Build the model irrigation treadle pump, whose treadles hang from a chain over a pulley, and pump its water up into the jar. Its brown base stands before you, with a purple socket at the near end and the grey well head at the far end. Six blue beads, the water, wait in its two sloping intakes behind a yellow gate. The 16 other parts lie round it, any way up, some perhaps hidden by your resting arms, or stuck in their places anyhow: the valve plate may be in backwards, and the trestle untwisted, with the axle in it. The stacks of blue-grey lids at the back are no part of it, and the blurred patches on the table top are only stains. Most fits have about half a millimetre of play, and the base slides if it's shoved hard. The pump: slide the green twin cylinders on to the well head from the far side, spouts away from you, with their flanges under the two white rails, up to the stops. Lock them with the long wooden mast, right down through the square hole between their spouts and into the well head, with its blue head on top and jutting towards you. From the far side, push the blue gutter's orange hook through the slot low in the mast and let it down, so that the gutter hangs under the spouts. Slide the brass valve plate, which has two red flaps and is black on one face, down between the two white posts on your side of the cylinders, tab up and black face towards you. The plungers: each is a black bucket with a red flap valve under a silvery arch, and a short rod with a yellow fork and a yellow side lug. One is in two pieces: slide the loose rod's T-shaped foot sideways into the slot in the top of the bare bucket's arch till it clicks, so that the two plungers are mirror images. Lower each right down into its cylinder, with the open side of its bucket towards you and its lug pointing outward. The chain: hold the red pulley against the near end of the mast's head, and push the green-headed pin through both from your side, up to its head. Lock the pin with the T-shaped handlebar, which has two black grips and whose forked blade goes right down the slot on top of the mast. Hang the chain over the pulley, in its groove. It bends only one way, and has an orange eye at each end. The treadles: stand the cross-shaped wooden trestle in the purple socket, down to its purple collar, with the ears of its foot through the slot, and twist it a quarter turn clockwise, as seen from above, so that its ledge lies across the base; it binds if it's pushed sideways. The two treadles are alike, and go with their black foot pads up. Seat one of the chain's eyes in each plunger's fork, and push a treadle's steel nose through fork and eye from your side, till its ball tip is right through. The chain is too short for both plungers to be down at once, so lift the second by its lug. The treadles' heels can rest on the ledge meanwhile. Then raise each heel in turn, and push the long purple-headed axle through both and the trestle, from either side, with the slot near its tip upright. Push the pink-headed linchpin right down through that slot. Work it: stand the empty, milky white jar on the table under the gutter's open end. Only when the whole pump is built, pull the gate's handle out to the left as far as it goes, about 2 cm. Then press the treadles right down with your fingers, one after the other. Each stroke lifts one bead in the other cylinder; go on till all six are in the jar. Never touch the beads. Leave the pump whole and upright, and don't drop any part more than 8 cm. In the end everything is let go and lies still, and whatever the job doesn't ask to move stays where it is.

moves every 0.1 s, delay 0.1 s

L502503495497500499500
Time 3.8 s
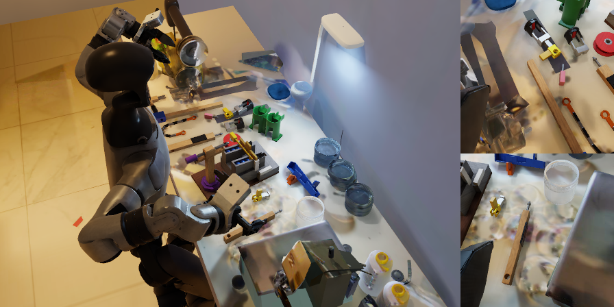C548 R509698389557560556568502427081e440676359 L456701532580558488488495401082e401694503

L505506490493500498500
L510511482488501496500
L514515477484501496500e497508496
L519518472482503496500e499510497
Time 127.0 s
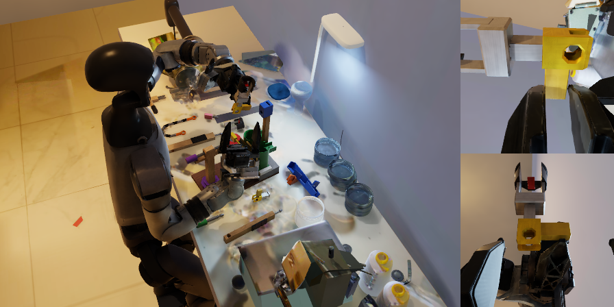C548 R507683441515407534592526529067e461734402 L509677446538515409472596504013e456685511

R494494503501498498500 L501496501
R495495503501498498500 L501496501
R495496503501498498500 L500496500
R495496503501498498500 L500496500
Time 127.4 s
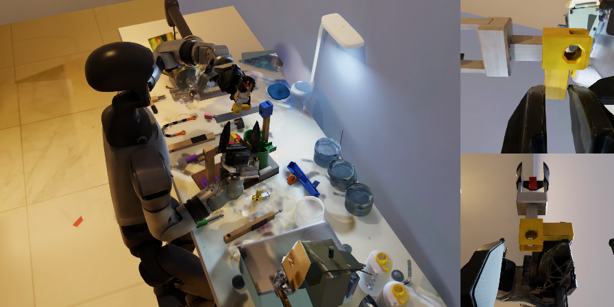C548 R507682441515407533592525529067e461734402 L509677446538515409472596504013e456685511

R495496504501498498500 L501496501
R495496503501498498500 L501495501
R495496504501498498500 L501496501
R495497504501498498500 L500496500
R495497504500498498500 L500496500
R495496504500497498500 L501496500
R495496504500497498500 L501495501
R495496504501497498500 L501496501
R495496503 L500496501
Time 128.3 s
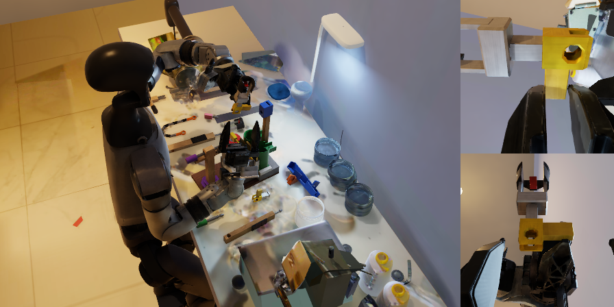C548 R507682441514407533592525529067e461734402 L509677446538515409472596505013e456685511

R495496503 L501496501
R495497503 L501495500
R495497503 L501496500
R495497503 L501496500
R495497504 L501496501
R495497503 L501495501
R496497503 L501495501
R497497502 L501496501
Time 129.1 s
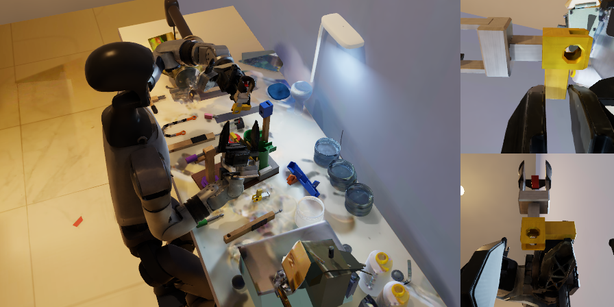C548 R506682442513407533592524530067e461734402 L509677446538516409472596505013e456685511

R497497502 L501495501
R497497502 L501495500
R497497502 L501495501
R497497502 L501495501
R497498502 L501495501
R498498501 L501495500
R498499501 L501495501
L501496500
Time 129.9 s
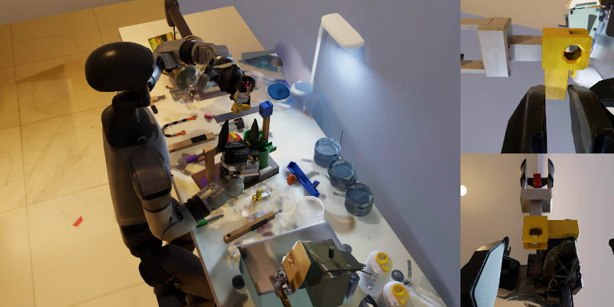C548 R506681442512407533592523531067e462734402 L509676446538515409472596505013e456685511

L501496500
L500497500
L500497500
L500497500
L501497500
L501497500
L500497500
L500497500
Re501500497 L500497500e500500500
R501495503499501501500 L501497500
R501489507498502502500 L501497500
R501485507 L500498500
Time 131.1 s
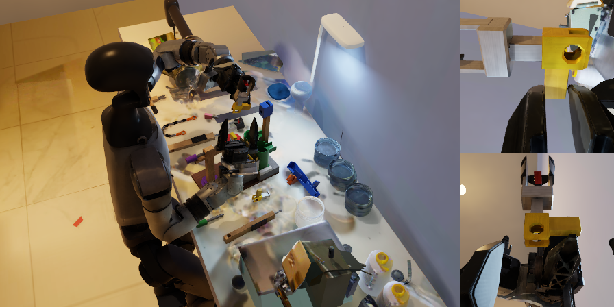C548 R506680443513407534592524531067e462734402 L509676446538515409472596504013e456685511

R500490505e506499500 L500498501e500499500
R501491504 L500498500
R501490504 L501498500
R502488504 L500498500
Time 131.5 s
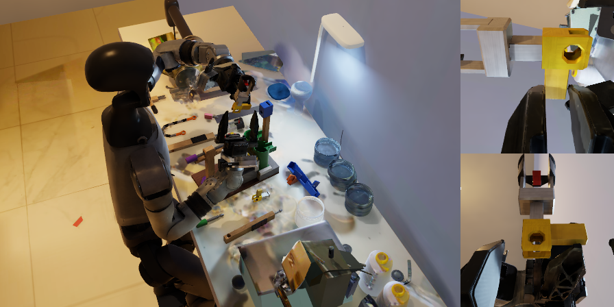C548 R506677445514407535592525530067e464734403 L509676446538515409472596504013e456685511

R501492502500500500460 L500498500
R501496501500500500460 L500498500
R500499501500500500460 L500498500
R500500501500500500460 L500498500
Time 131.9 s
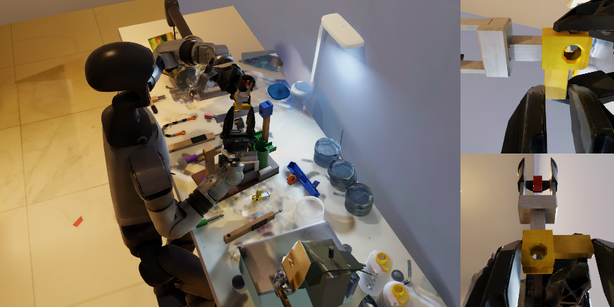C548 R506674445514407534592525530043e465733403 L509676446538515409472596504013e456685511

R500500501500500499460 L500497500
R500500501500500499460 L500498500
hold
hold
hold
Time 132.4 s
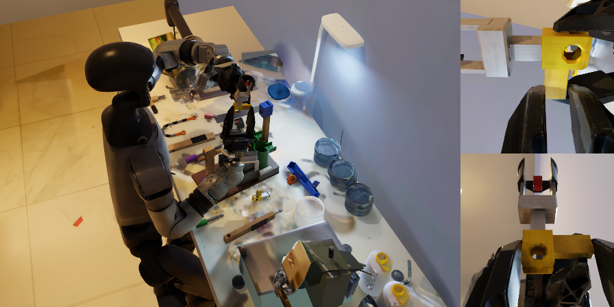C548 R506674445514407534592525530043e465733404 L509676446538515409472596504013e456685511

hold
hold
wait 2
L500499500499500500518
L500499500499500500518
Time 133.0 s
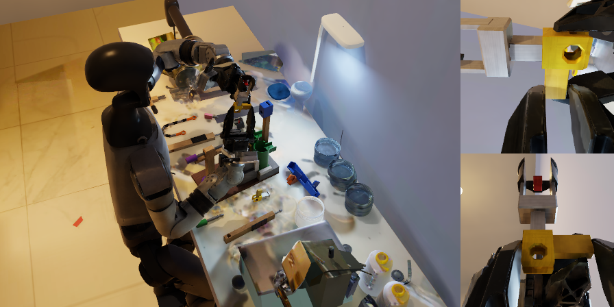C548 R506674445514407534592524530043e465733404 L509676446538515409473596504015e456685511

L500500500500500500513
hold
hold
hold
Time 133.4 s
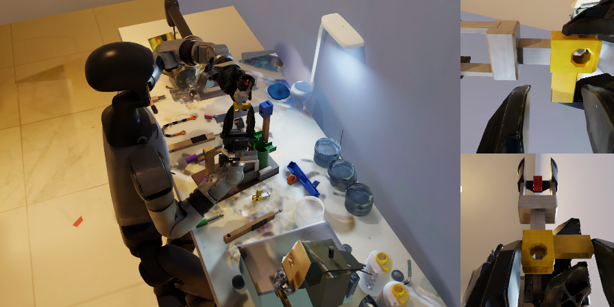C548 R506674446514407534592525530043e465733404 L509675446539513409473596503030e456685511

hold
L497500507
L495499513
L494498516
L496499510
L497499508
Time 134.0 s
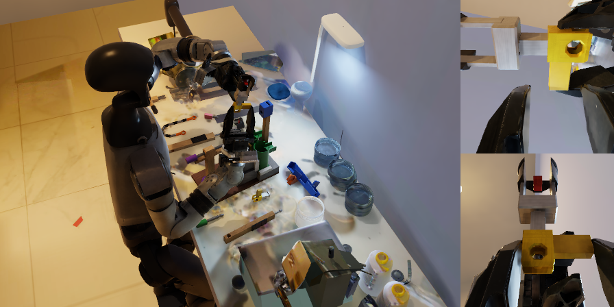C548 R506674446514407534592524530043e465733404 L507675449538514409473596504030e454685512

L497499509
L497500510
L498500508
L498500507
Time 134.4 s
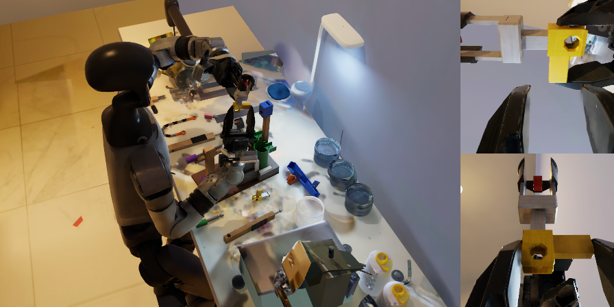C548 R506674446514407534592524530043e465733404 L506674452538514409474596504030e452685513

L498500508
L498500508
L499500507
L500500505
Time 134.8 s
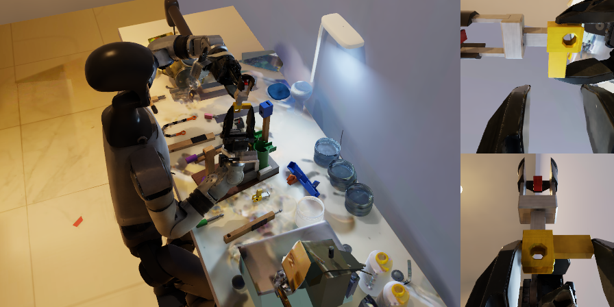C548 R506674446514407534592524530043e465733404 L505674454538514409474596504030e451685513

L500501503
L500502502
L500502502
hold
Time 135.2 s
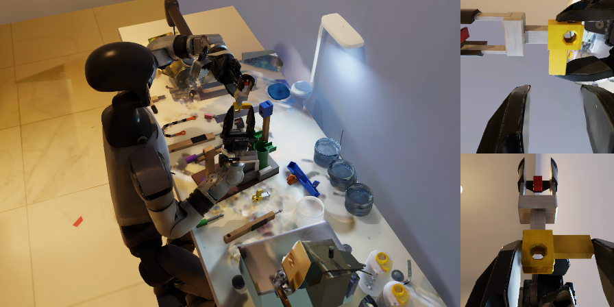C548 R506674446514407534592524530043e465733404 L505674455538514409474596504030e450685513

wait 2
L500502502e499501500
L499503502498501502500e499504500
L498506504497502504500e499507501
L497508507495502505500e498511501
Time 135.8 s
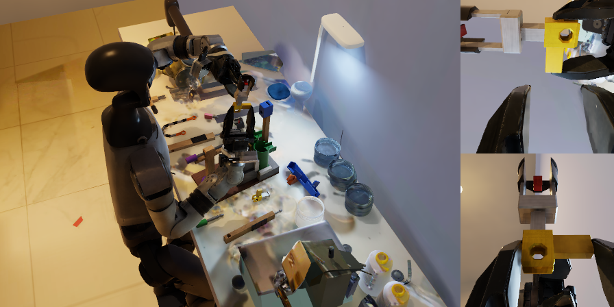C548 R506674446514407534592524530043e465733404 L505675455538514408472596503030e450686513

L496510510493502506500e496514502
L493511512492503506500e494517502
L492512514491503506500e492519501
L490513517489502506500e490521501
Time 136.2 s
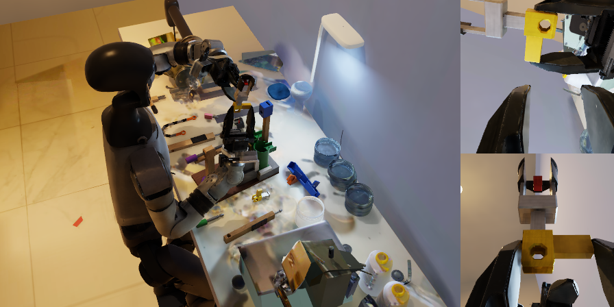C548 R506674446514407534592524530043e465733404 L503680459534509407463593495030e448691514

L489514520488501506500e486523501
L487515523488500506500e484523500
L486515525488499505500e481522499
L484516527489497504500e479521498
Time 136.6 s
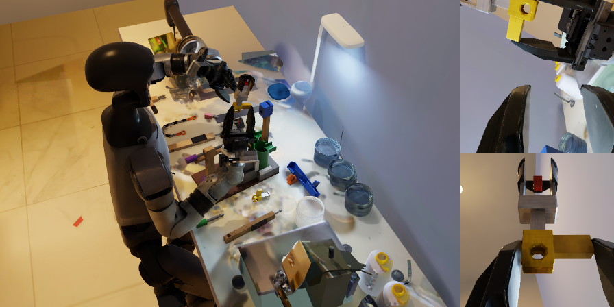C548 R506674446514407534592524530043e465733404 L499687467534498406454587481030e442700514

L482517529489496503500e476519497
L480518530490494502500e474517496
L479518530492493502500e473514495
L477519529494491502500e472512494
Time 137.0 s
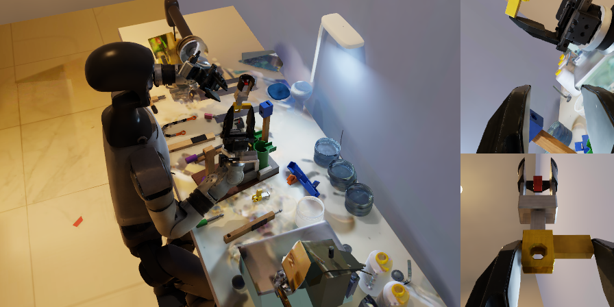C548 R506674446514407534592524530043e465733404 L493695478541488410450579466030e433707512

L476518527495490502500e471509493
L476518525497490502500e472506492
L476517523498490502500e474503492
L476516521500490503500e476501493
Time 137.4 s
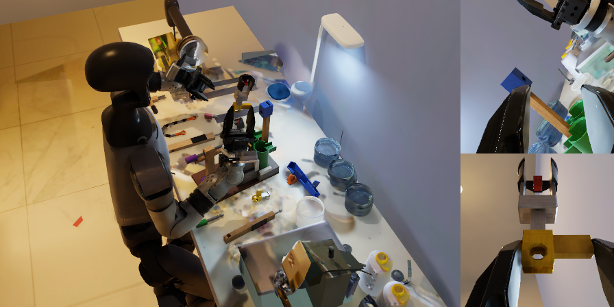C548 R506674446514407534592524530043e465733404 L484703488553484417451574454030e422710509

L477514518501491503500e478499493
L480512515501492502500e482498494
L483510512501494502500e485498495
L486508508501496503500e488498496
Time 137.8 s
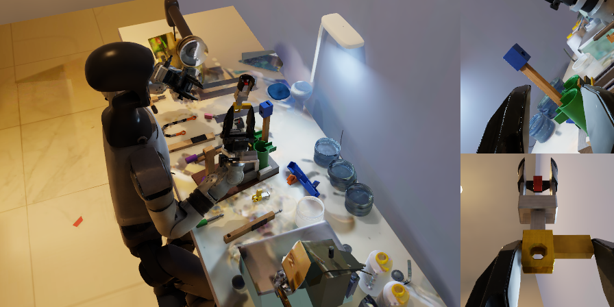C548 R506674446514407534592524530043e465733404 L477708494563486424455573448030e415710507

L491506504501498502500e492498497
L495504501e496498499
L497503499
L498504498
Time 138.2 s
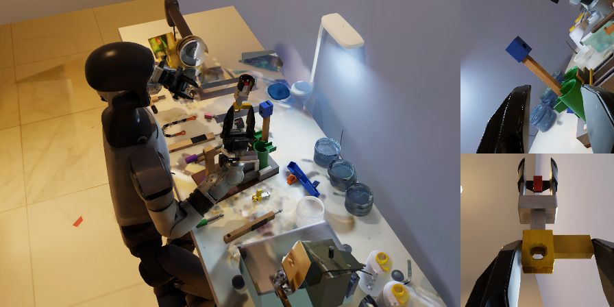C548 R506674446514407534592524530043e465733404 L474709496566487426457573448030e413710506

L498504498
L498504498
L498504497
L499504497
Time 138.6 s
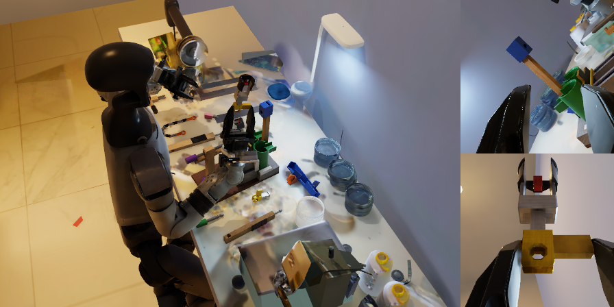C548 R506674446514407534592524530043e465733404 L474709497566486426457573447030e413710506

L499504497
L498504497501501503500
L498505497501501503500
L498505497501501503500
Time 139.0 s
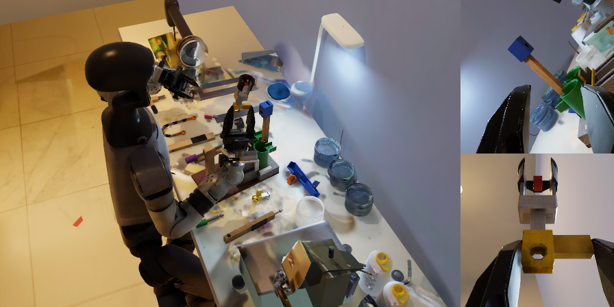C548 R506674446514407534592524530043e465733404 L474709497567486427457573447030e413710506

L498504496
L498504496
L498503496
L498503496
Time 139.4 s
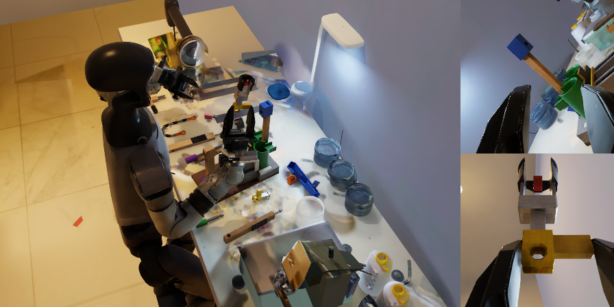C548 R506674446514407534592524530043e465733404 L474709497567487427457573447030e412709506

L498504496
L498504496
L498504497
L498504497
L498504497
L498503497
L499503497
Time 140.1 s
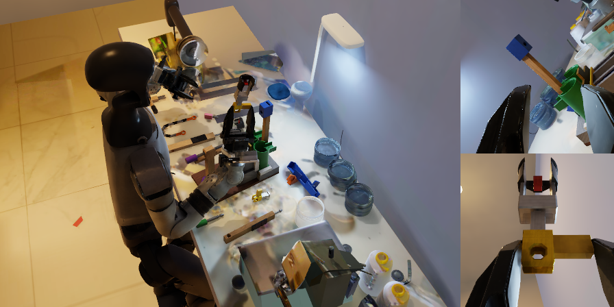C548 R506674446514407534592524530043e465733404 L474709497567487427456573447030e412709506

L499503497
L499503497
L499503497
L499503497
L499503497500502501540
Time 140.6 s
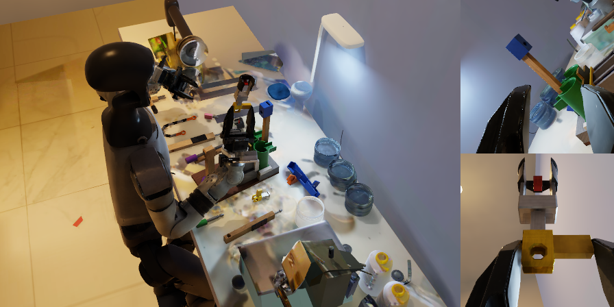C548 R506674446514407534592524530043e465733404 L474709497567487427456573447030e412709506

L499503497500502501540
L499502498500501501525
L499501499499500501506
hold
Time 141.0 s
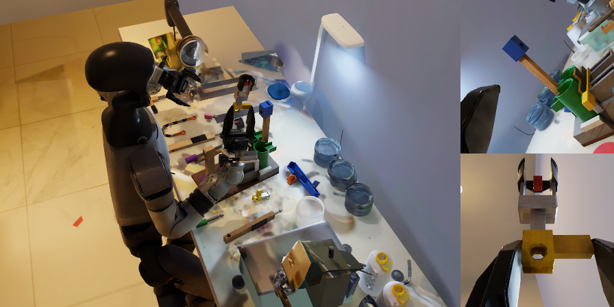C548 R506674446514407534592524530043e465733404 L474709496566488426455573448070e412709506

hold
hold
hold
hold
hold
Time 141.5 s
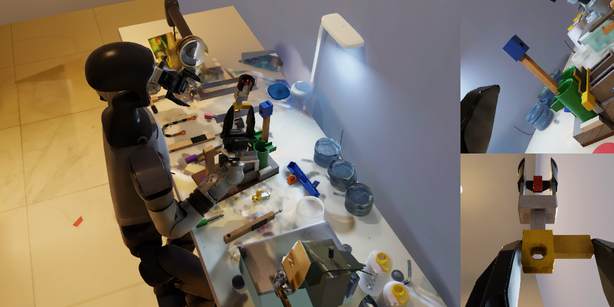C548 R506674446514407534592524530043e465733404 L474709496566488426455572448070e412709506

hold
R499499502499500499490e501500499
R497498507497498497490e507499500
R493496516495495492490e515497500
R489495525492493487490e523494501
R485496532489492483490e529491502
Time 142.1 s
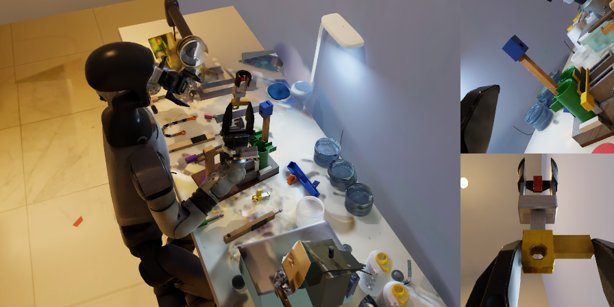C548 R504672449506407537593519532043e469732404 L474710496566488426455572447070e412709506

R483498536486491479490e534487502
R481500538484491476490e538482503
R482503539482492473490e540476504
R485505538482494471490e540471505
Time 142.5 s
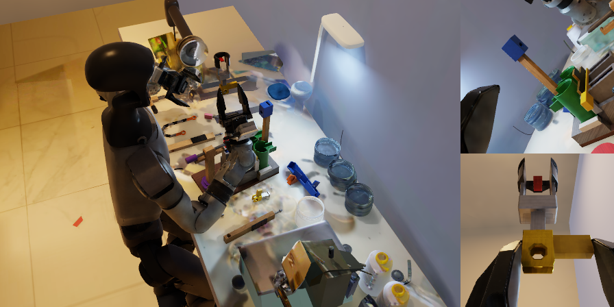C548 R497671461476417551591499542043e482727405 L474710496566488426455572448070e412709506

R489507535481496470490e539465505
R495508531481499469490e536461504
R502507526481501469490e532457504
R510504521482504470490e527454504
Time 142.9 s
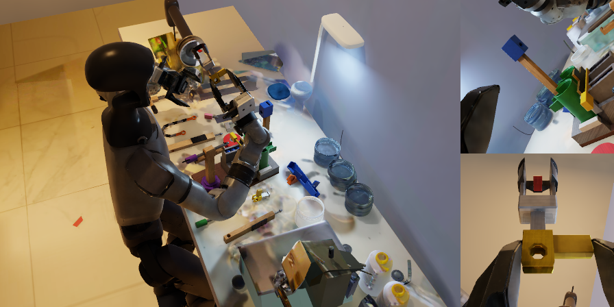C548 R491673474444448564582474551043e496714406 L474710496566488426455572448070e412709506

R516499516484506471490e522453503
R521494511486508472490e517454502
R524489506488510475490e512455501
R526485502491511478490e508459499
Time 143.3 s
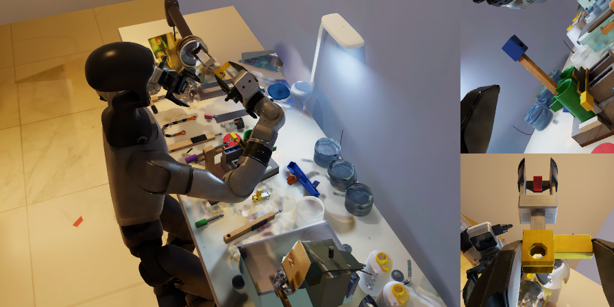C548 R494673480434486574571454554043e504697408 L474710496566488426455572448070e412709506

R524482499493510482490e504464499
R521480498496509485490e502470499
R517481497498508489490e500477499
R513484497500506493490e500485499
